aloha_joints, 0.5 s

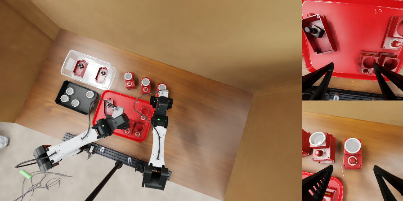R joints 10 109 75 -15 1 -1, 494 -156 107, 64 12 -76, 19 -98 1, 93. L joints -40 96 71 -58 -8 -49, 258 56 102, 16 3 -99, 14 -99 -1, 92. Camera 365 -132 944, 10 4 -99, 34 -94 0
[-0.692, 1.683, 1.231, -1.013, -0.145, -0.847, 0.99, 0.179, 1.905, 1.311, -0.257, 0.018, -0.025, 0.99]

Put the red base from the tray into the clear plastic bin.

[-0.524, 1.470, 1.017, -0.828, -0.344, -0.782, 1.00, 0.179, 1.903, 1.320, -0.256, 0.018, -0.024, 1.00]
